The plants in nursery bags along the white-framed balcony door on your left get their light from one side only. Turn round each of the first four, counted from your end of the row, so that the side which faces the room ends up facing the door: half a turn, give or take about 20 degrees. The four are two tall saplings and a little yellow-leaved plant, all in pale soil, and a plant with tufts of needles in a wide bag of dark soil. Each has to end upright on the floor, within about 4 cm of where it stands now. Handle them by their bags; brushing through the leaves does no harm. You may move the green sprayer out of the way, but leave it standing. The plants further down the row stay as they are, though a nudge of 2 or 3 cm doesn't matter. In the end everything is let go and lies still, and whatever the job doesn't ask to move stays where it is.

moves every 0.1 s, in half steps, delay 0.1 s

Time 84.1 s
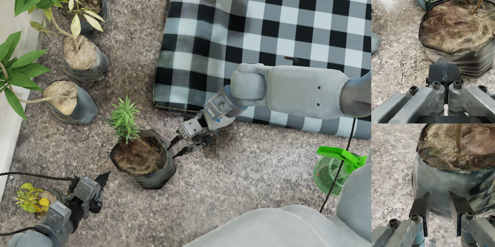C577 R489816300435564459447500585025e599707304 L452802287543562566584500445000e397696173

R493500492499526502515 L502472434504500496500
R491500491499524502510 L504474433504500496500
R494502490498524499518 L504474433504500496500e497456461
R490500493499526502516 L506474429504500496500e496454462
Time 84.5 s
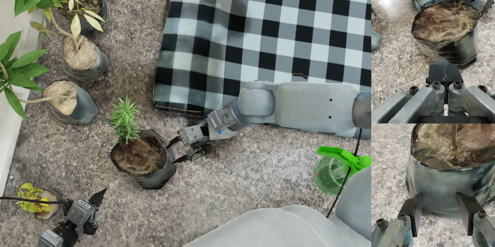C577 R487817300429564472464500593045e604707300 L452796274544558569584501446000e394686166

R492500489499524502510e524510465 L504474435504498496500
R495502488498524499517 L504476433504500496500
R490500493500528500516 L506476429504500496500
R490500493499526502511 L504478430502500496500
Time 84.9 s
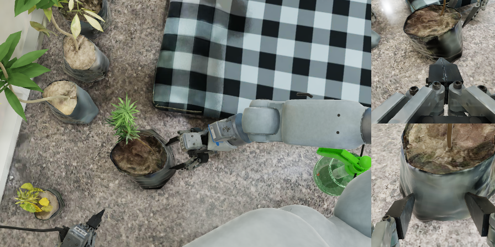C577 R485818299425564487483499599068e608709293 L452790262544553572585501447000e393678161

R490502488497528501518 L505488458
R488504492500536500515 L504496487
R479498487499522502510 L503498499
R473496487
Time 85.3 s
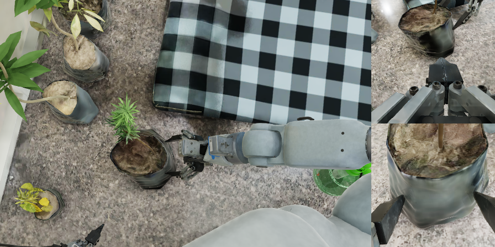C577 R483819297423564502502500600085e610712288 L452789257545553572585500447000e392673160

R470496505
R470498507
R453496505
R438494503
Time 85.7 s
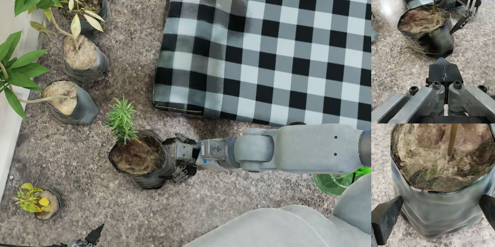C577 R479819297424565502503500600086e607714287 L452789257545553572585500447000e392673160

R424492500
R420492503
R440492504e462526490
R442492505e463526488
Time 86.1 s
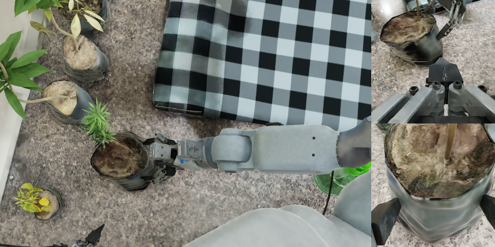C577 R465819297424564502502500600086e598720288 L452789257545553572585500447000e392673160

R433496505499504502500
R436496504
R435494505
R430496510
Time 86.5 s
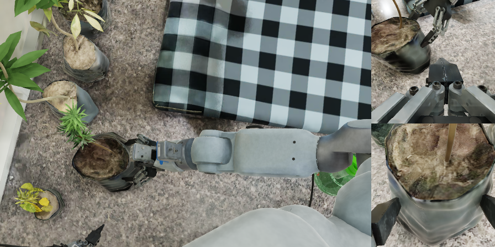C577 R454819297423564502504501600087e589725286 L452789256545553572584500447000e392673160

R436496508
R436496508502502501500
R436498508
R438496507
